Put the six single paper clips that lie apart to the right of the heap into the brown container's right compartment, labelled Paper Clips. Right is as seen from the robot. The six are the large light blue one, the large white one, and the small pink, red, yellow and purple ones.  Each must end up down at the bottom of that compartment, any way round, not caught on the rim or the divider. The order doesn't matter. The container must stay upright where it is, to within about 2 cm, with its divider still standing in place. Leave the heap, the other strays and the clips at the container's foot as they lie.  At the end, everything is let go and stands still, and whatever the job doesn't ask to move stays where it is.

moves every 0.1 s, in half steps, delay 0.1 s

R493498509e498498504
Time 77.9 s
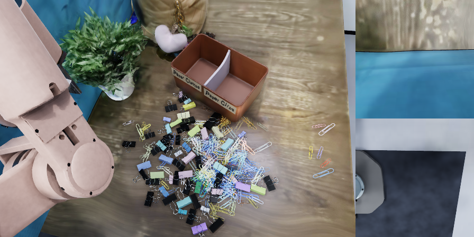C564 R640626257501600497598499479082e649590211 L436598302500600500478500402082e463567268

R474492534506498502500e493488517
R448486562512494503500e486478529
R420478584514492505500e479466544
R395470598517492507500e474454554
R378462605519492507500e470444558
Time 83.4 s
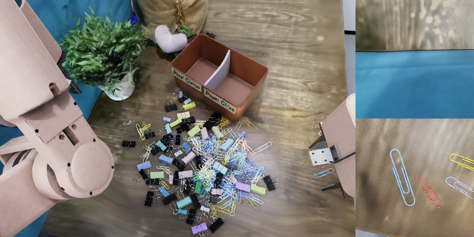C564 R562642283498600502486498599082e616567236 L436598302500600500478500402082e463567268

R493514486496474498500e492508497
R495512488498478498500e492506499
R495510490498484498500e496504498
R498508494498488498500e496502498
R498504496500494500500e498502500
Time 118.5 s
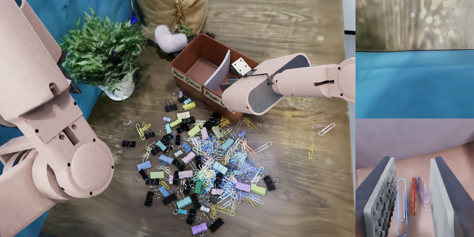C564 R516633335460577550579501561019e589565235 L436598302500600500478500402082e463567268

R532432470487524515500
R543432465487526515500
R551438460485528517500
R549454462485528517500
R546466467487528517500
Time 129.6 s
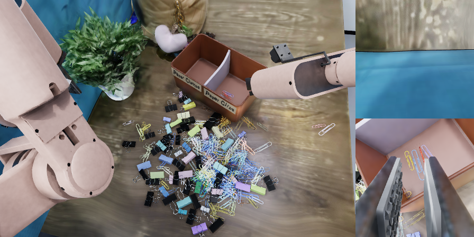C564 R526616324459579545590526536012e607568237 L436598302500600500478500402082e463567268

hold
R506502504498504500500e500500500
R523512510492514501500e498498502
R545526517486526501500e494494502
R566538519480538499500e492490505
R581548516474548498500e486486505
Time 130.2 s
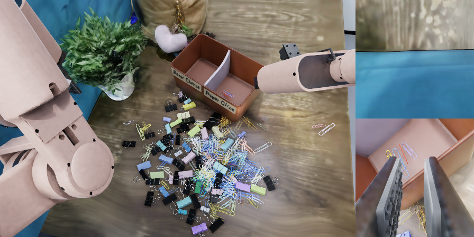C564 R536621327467583544594530515012e606567237 L436598302500600500478500402082e463567268

R591554509472556496500e484484505
R596556499470560496500e484482507
R599556485470562496500e484482505
R598554473471564494500e484484505
R591552463471560492500e482482505
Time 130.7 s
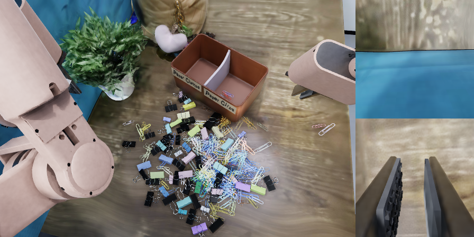C564 R562636325492595531585522452012e602563239 L436598302500600500478500402082e463567268

R583546456475556492500e484482505
R567536451479550492500e488486503
R555528456481540491500e486486503
R539520465485530493500e486488503
R520510478494518496500e494494500
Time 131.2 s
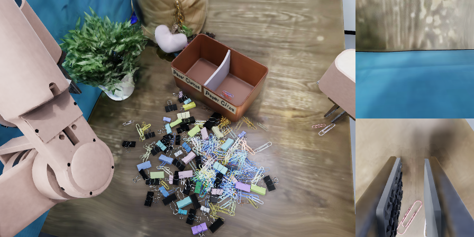C564 R579645314509599512557504418012e599560240 L436598302500600500478500402082e463567268

R505502492e502500500
hold
hold
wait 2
R502502498500498498508
R504502498500498498508
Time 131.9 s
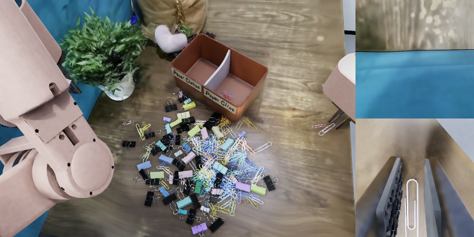C564 R580646312510599510555503416018e599559240 L436598302500600500478500402082e463567268

R500502500
R498504500
R498504500502500498500
R498504500
R500506498
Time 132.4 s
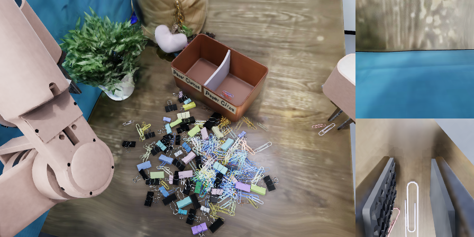C564 R580647312511599511555503417020e599560240 L436598302500600500478500402082e463567268

R500506500
R500506500
R498504502
R500504500
R498504500
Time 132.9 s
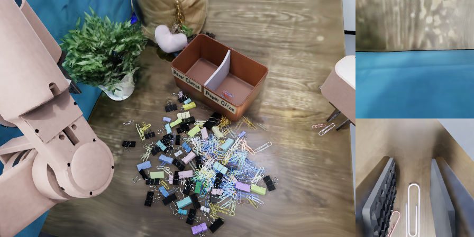C564 R580648313511599511555503417020e599560239 L436598302500600500478500402082e463567268

hold
hold
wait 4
R500498500
R498498500
R496500498
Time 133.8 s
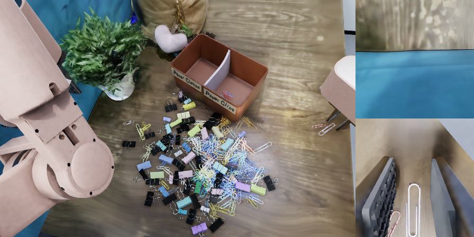C564 R580648313512599511555503417020e599560239 L436598302500600500478500402082e463567268

R496502496
R498502496
R496502496
R496502496
R496500496
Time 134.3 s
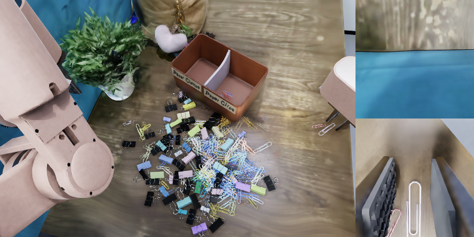C564 R579648313512599512555503417020e599561239 L436598302500600500478500402082e463567268

R494500496
R496502498
R496502496
R494500496
R496502496
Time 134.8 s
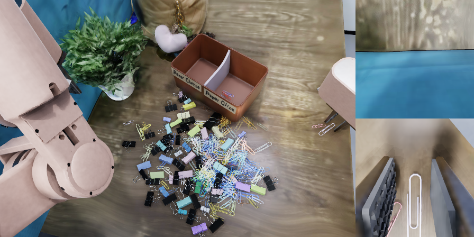C564 R578648312512599512555503417020e599562239 L436598302500600500478500402082e463567268

R496502496
R496500496
R496500496
R498502498
hold
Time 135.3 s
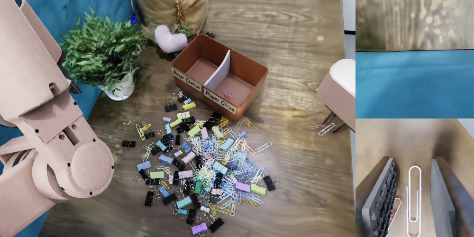C564 R577648311512599512555503417020e598562239 L436598302500600500478500402082e463567268

hold
hold
hold
R498502500
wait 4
R500502498500500500488
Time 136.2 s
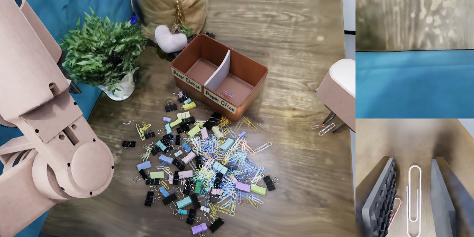C564 R577648311512599512555503417020e598562239 L436598302500600500478500402082e463567268

R500502500500500500488
hold
R496500502
R498500500
hold
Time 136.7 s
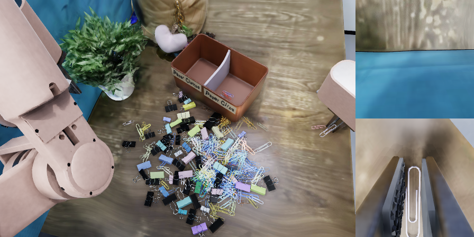C564 R578648310513599511555502417009e599562239 L436598302500600500478500402082e463567268

hold
hold
hold
R494494502502496502500
R490486503504492502500
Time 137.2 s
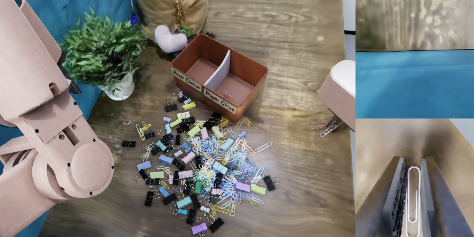C564 R577647311511599512556503417008e600564238 L436598302500600500478500402082e463567268

R480476505508480501500
R471470510514468501500
R459466511516466501500
R453462512514468499500
R447460516514468501500
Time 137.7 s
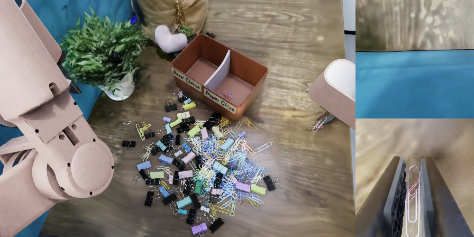C564 R568639313506597525575512435008e604569236 L436598302500600500478500402082e463567268

R447460516514468501500
R445460514514468501500
R443460516516466501500
R441460516516466501500
R443460516514468501500e506486506
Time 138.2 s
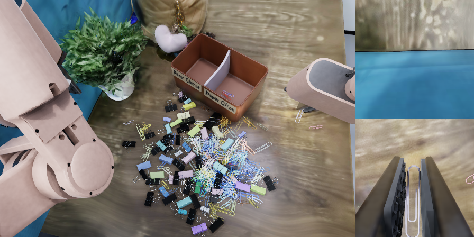C564 R553629317495592538591519464008e604569236 L436598302500600500478500402082e463567268

R443462514514468503500e507484508
R443460516516466501500
R445462516516468501500
R443462516514468501500
R441460514514468501500
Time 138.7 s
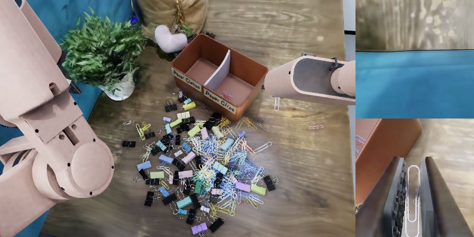C564 R537618322480586547597523498008e604566237 L436598302500600500478500402082e463567268

R441460514514468503500
R445464514514468503500
R449466514514468501500
R461474511512472501500
R471480508510476501500e510488505
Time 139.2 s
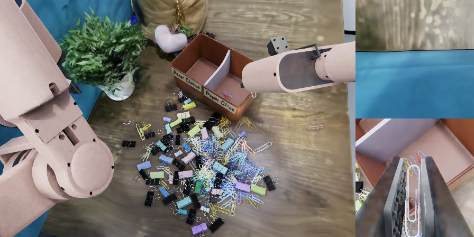C564 R523609325464579549592522531008e603563238 L436598302500600500478500402082e463567268

R486490505506488502500e510490503
R498496502
hold
hold
hold
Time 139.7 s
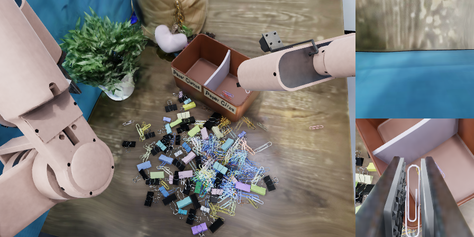C564 R521608326461578549590522536008e602562239 L436598302500600500478500402082e463567268

R500502504e496500500
R495510514504496498500e488500499
R488522527506492496500e476502498
R484536531506490496500e465502495
R480546532508486493500e461504493
R480558530509484491500e455504491
R480566522507486491500e455504489
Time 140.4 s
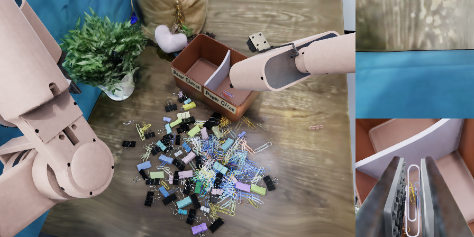C564 R518618334460576551586513549008e595562238 L436598302500600500478500402082e463567268

R481572509507486489500e455502489
R482570499505484488500e459502489
R485564493503486488500e461500491
R485550489503490492500e473500492
R489532491502494496500e488500495
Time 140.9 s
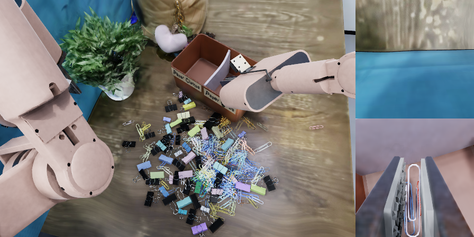C564 R514635335462578550580501560008e586563235 L436598302500600500478500402082e463567268

R498512496e494500498
hold
hold
hold
hold
R498500502500498500506
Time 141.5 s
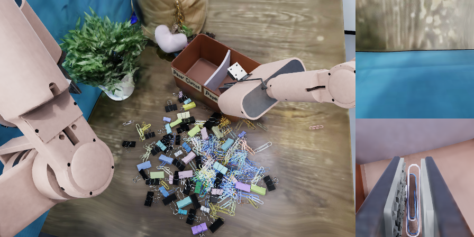C564 R514637334462578549579500561008e584563235 L436598302500600500478500402082e463567268

R498500500500498500506
hold
hold
hold
hold
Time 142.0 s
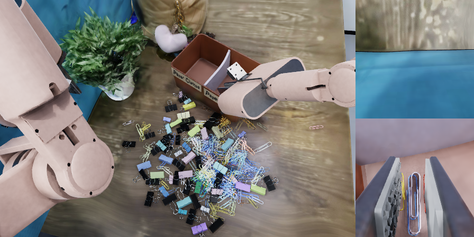C564 R514637334461578549579501561013e586564235 L436598302500600500478500402082e463567268

R506484496
R511468489
R521450480507486491500
R530438474515474483500
R542436471516470479500
R548440470514470479500
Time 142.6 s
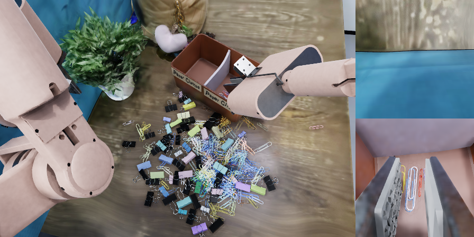C564 R519624328461578549568489572013e598567236 L436598302500600500478500402082e463567268

R551452478515472481500
R549464482517472481500
R531482490509484489500
R512496499
hold
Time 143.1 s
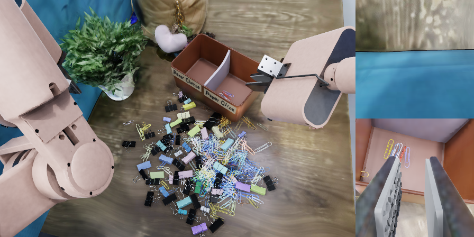C564 R527615324461578549552474582013e610567237 L436598302500600500478500402082e463567268

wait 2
R504504502500500496500e498498500
R521514506499496490500e494496502
R539526509497494482500e492494503
R557536510494492476500e486492503
R571546507492488471500e486490505
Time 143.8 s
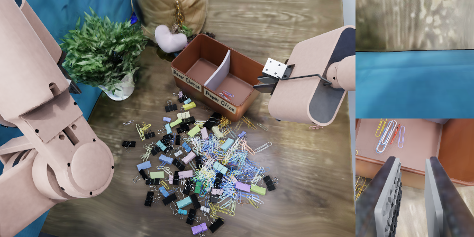C564 R535621325469583546543469585013e608565238 L436598302500600500478500402082e463567268

R580554496486484469500e482486505
R583558484482480467500e480484505
R582558470478478468500e478484506
R577556454474476470500e478484506
R570552443472474476500e482486503
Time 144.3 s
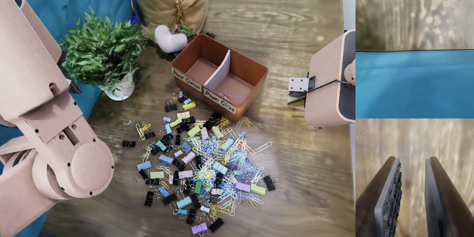C564 R557636319489596525515476596013e604562239 L436598302500600500478500402082e463567268

R559546437470474480500e484488503
R550536438473476484500e482486503
R536526443477480490500e488490503
R525518456481484493500e490492503
R514510473488492497500e490492501
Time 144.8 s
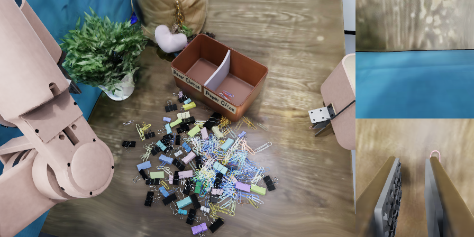C564 R569645304499600502491498600013e600559240 L436598302500600500478500402082e463567268

R503502490e496498500
hold
hold
hold
hold
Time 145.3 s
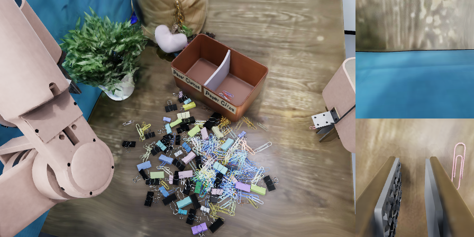C564 R569645303499600500490500600013e599558240 L436598302500600500478500402082e463567268

R496502500500498500540
R494502502500498500540
R496500502500500500535
R496500502502500500521
R494502502500498500507
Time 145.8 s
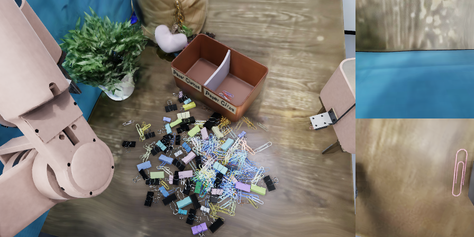C564 R569646303499600499489500599073e598557240 L436598302500600500478500402082e463567268

R496504500e490492501
R498504498
R496504498
R498504498
hold
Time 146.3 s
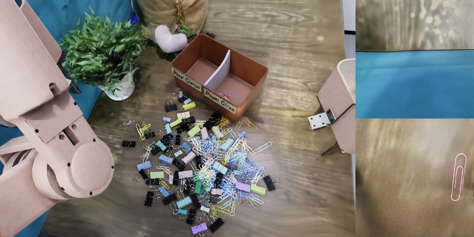C564 R568647303499600499489501599074e596557240 L436598302500600500478500402082e463567268

R500504498
R500504500
R500504500
R500504500
R500506500
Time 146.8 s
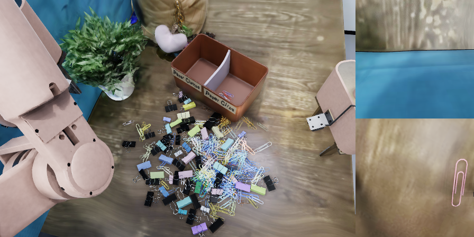C564 R568647303499600499489501599074e596557240 L436598302500600500478500402082e463567268

R500506500
R500504500
hold
hold
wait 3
R500502500502500500460
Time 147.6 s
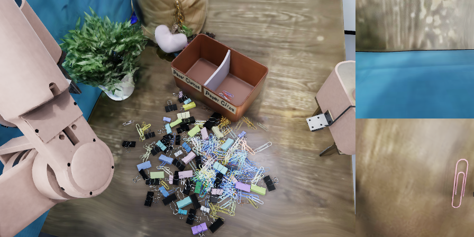C564 R568648303499600499489501599074e596558240 L436598302500600500478500402082e463567268

R500502500502500500460
R502504498498500500460e496496500
R500500500500500500469e494492502
R500500500
R500500500500500500511
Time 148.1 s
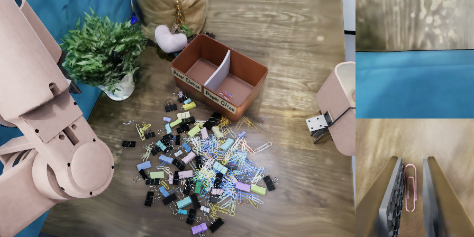C564 R568648303500600500488500599008e597559240 L436598302500600500478500402082e463567268

R502504500500500500514
R500502500500500500505
R500502500500500500486
R500500500500500500486
hold
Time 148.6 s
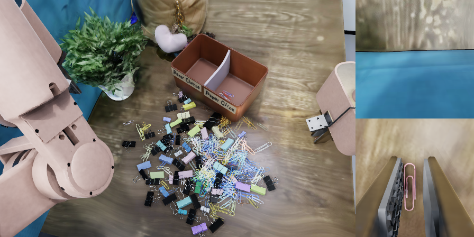C564 R568648303499600500488500599007e598559240 L436598302500600500478500402082e463567268

hold
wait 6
R496492502500504504500
R492484505502508506500
R479474512507518512500
R467466518509524519500
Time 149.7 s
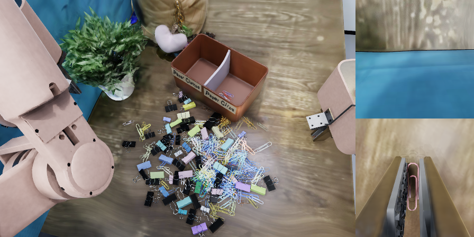C564 R565645304494600503496497600006e600561239 L436598302500600500478500402082e463567268

R458460525510526521500
R450458528510528521500
R444456530512526521500
R442456530511526519500
R442456530509526519500
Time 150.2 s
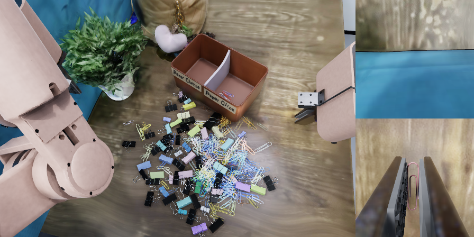C564 R552634312478596516524489597006e602566238 L436598302500600500478500402082e463567268

R440456533510524521500
R438458533512526521500
R438458531512526521500
R438458531512526521500e492504497
R440458531510526521500e492500499
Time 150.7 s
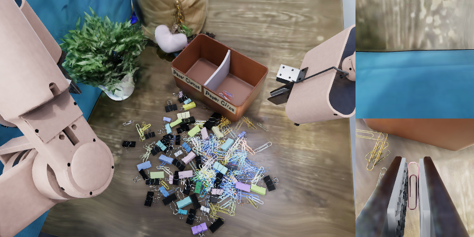C564 R536622321466588533551488585006e599569236 L436598302500600500478500402082e463567268

R444462530509524519500
R446464528511526519500
R457472521511524517500
R467478515509518515500
R484490507505508508500e504504498
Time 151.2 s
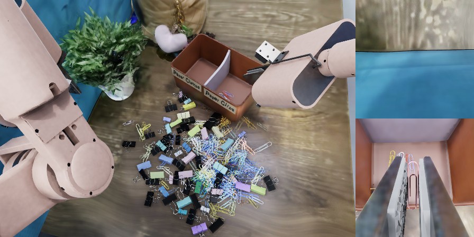C564 R524613328461578549570491571006e596571234 L436598302500600500478500402082e463567268

R496500500e508494503
hold
hold
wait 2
R496504504498502502500e496496500
R487516513e488490503
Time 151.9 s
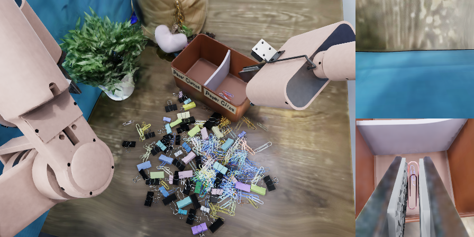C564 R523614328461577550571491570006e595571234 L436598302500600500478500402082e463567268

R476532522496504504500e480484503
R470546528495506508500e472478504
R470556526495506508500e468476504
R476562524496510506500e466474503
R483562519496510504500e466472503
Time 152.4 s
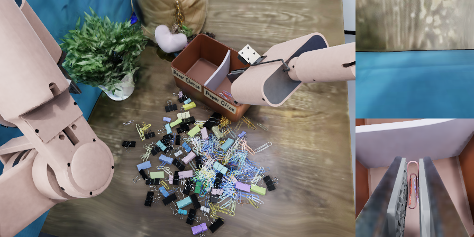C564 R517626335459577549576498566006e590566235 L436598302500600500478500402082e463567268

R493558513496510502500e468474502
R498546506498508500500e476480500
R500528502e486488499
R498510500e494494500
hold
